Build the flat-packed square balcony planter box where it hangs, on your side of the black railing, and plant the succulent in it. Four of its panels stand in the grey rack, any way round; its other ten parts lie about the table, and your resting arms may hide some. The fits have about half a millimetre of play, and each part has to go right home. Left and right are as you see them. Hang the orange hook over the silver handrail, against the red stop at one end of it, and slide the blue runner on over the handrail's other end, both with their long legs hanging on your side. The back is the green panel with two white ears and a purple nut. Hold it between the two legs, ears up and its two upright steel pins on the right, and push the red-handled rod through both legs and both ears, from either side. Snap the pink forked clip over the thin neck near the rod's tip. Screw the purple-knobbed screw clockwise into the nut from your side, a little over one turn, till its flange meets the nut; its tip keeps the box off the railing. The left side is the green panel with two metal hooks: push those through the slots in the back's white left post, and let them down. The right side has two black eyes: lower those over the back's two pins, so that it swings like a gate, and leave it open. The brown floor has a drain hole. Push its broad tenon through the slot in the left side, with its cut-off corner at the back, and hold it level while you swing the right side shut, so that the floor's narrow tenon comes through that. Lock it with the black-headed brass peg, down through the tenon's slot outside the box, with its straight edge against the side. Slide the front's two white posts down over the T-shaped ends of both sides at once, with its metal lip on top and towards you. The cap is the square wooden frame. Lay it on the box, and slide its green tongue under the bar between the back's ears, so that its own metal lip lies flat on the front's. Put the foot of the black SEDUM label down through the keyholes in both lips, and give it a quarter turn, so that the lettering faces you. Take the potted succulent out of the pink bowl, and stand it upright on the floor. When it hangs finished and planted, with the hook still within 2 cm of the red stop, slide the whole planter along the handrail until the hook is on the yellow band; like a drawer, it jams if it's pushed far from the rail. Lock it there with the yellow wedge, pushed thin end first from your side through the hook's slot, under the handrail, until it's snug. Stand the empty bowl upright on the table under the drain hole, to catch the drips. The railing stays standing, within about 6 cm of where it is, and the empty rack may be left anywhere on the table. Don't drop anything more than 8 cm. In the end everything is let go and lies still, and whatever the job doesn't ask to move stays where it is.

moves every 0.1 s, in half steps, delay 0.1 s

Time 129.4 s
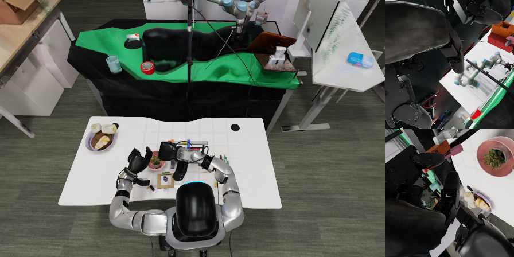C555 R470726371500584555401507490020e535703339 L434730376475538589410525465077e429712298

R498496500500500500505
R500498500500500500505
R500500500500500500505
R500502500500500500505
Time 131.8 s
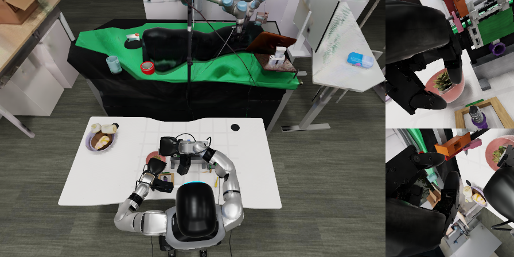C555 R472716373498582558403513478020e535694341 L456756361492598515437507422030e433718296

R500500500500500500505 L517512492488498493500
R500500500500500500505 L519512492488498493500
R500502500500500500505 L517510494488498494500
R500502500500500500505 L519510494490498494500
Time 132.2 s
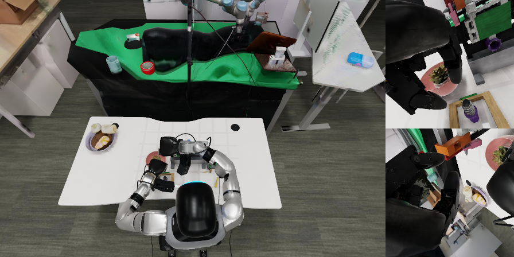C555 R472716373498582558403513478020e535694341 L458758360495600508439503421030e434719296

R500502500500500500505 L519510494490498492500
R500500500500500500505 L515508494492498494500
R502500500500500500505 L511506495495500495500
R500500500500500500505 L510502498
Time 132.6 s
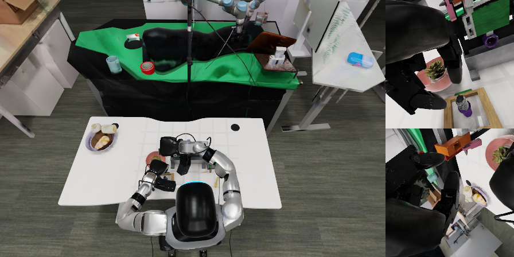C555 R472716373498582558403513478020e535694341 L459760359497600503441501419030e434720297

R500500500500500500505 L508500500
R500500500500500500505 L510500500
R500500500500500500505 L510498500
R500500500500500500505 L506498501
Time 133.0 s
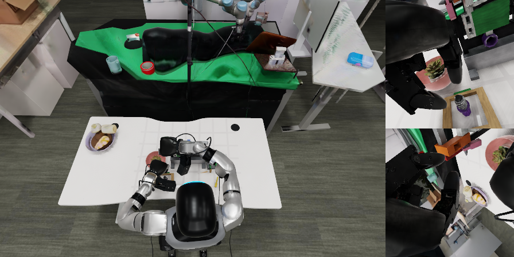C555 R472716373498582558403513478020e535694341 L460760359498600502441500419030e435720297

R500500500500500500505 L504498501
R500500500500500500505 L504498501
R500500500500500500505
R500500500500500500505
R500500500500500500505
R500500500500500500505
R500500500500500500505 L504514499500498500500
R500500500500500500505 L506524499500496500500
R500500500500500500505 L500526500
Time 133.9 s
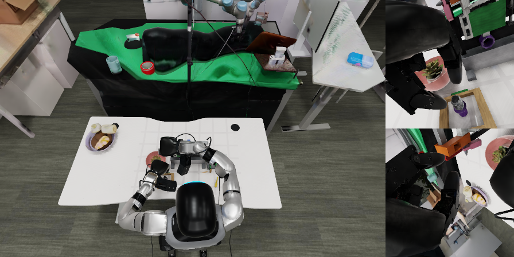C555 R472716373498582558403513478020e535694341 L462761359500600502440501420030e435721297

R500500500500500500505 L493526497499494504500
R500500500500500500505 L493526497
R500500500500500500505 L495524497
R500500500500500500505 L493520496
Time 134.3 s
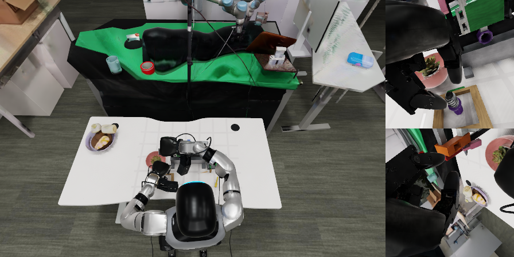C555 R472716373498582558403513478020e535694341 L462765359499600502442501419030e437723298

R500500500500500500505 L495518497
R500500500500500500505 L495520497
R500500500500500498505 L495524497
R500500500500500500505 L495516497
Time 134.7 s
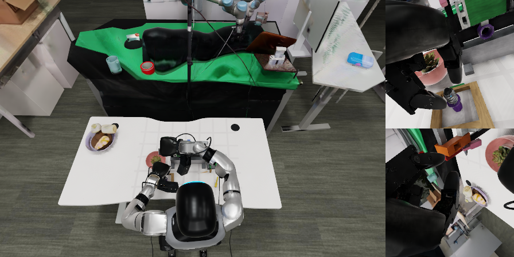C555 R472716373498582558403513478020e535694341 L462767359499600502443501418030e438723298

R500500500500500500505 L495510497
R500498500500500500505 L495506497
R500500500500500500505 L495504497
R500500500500500500505 L495504497
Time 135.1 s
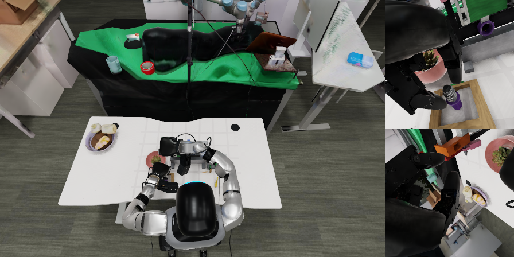C555 R472716373498582558403513478020e535694341 L462768359499600502443501418030e438724298

R500498500500500500505 L495504497
R500500500500500500505 L497504497
R500500500500500500505 L497504497
R500500500500500500505 L498504499
R500500500500500500505
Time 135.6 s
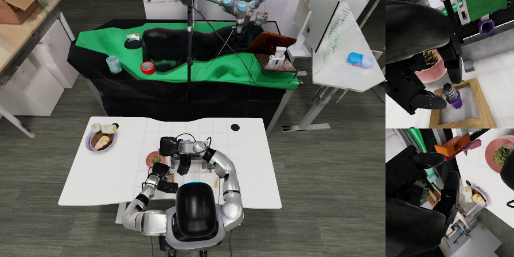C555 R472716373498582558403513478020e535694341 L461768359498600502443501418030e438724298

R500500500500500500505
R500500500500500500505 L502500500500500500472
R500500500500500500505 L502500500500500500472
R500500500500500500505 L502498500500500500482
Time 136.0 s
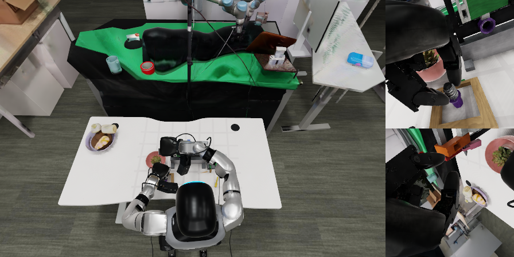C555 R472716373498582558403513478020e535694341 L461769359498600502443500418018e438724298

R500500500500500500505 L502498500500502498488
R500500500500500500505 L502498500500502498488
R500500500500500500505 L500500500500500500488
R500500500500500500505 L499492502
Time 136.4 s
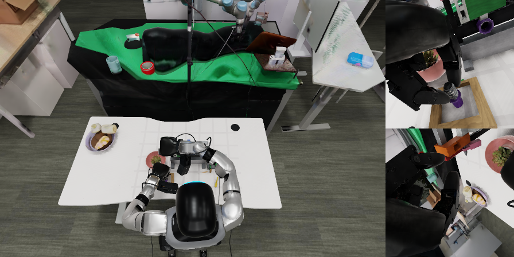C555 R472716373498582558403513478020e535694341 L461768358498600502442500418016e438724298

R500500500500500500505 L500484502
R500500500500500500505 L502468500
R500498500500500500505 L500456500
R500500500500500500505 L500446500
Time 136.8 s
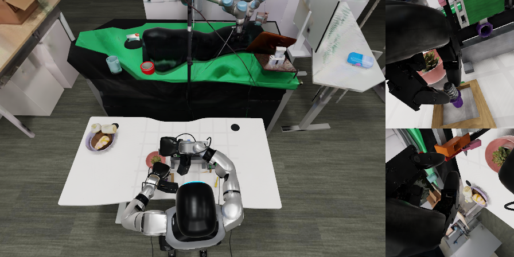C555 R472716373498582558403513478020e535694341 L462765358497600501442499419016e437723298

R500500500500500500505 L502442501
R500500500500500500505 L500460502
R500500500500500500505 L501478504
R500500500500500500505 L501490504
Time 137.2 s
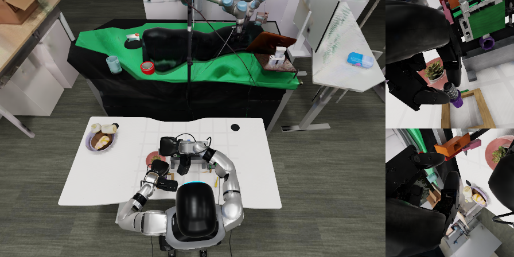C555 R472716373498582558403513478020e535694341 L462758358497600501442499419016e435721297

R500500500500500500505 L499494504
R500500500500500500505 L499494504
R500500500500500500505 L499494504
R500500500500500500505 L499496504
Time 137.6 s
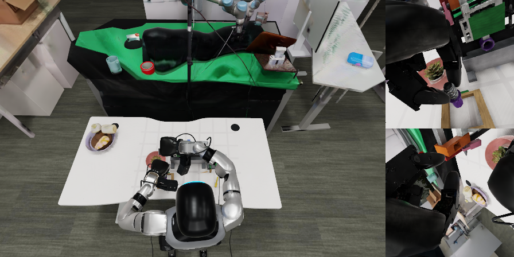C555 R472716373498582558403513478020e535694341 L462758358498600501442500418016e435721297

R500500500500500500505 L499496502
R500500500500500500505
R500500500500500500505
R500500500500500500505
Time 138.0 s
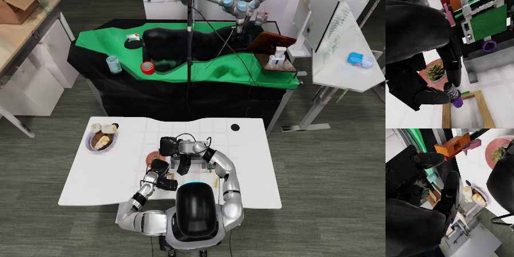C555 R472716373498582558403513478020e536695341 L461757358498600502442500418016e435720297

R500500500500500500505
R516498490488500511512 L507480494500502484490
R530498481478500520512 L512460489499502469490
R537496473469500528511 L517448486498502457490
R532492468468498530509 L519446485498502455490
R530490468468496532507 L519448485497502453490
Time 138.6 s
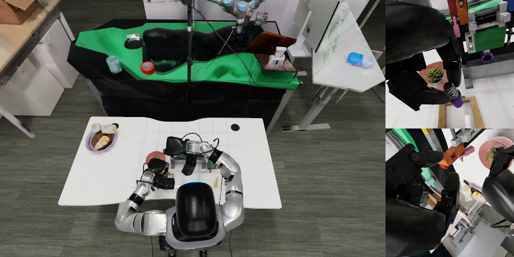C555 R478716371490588546402500480026e542698340 L463751357515599501444509418016e433719295

R530490468468496532506 L517448486497502453490
R528490469468496532506 L517450486497502453490
R528488469468496532505 L515450486498502455490
R526488471469498534505 L515452486498502455490
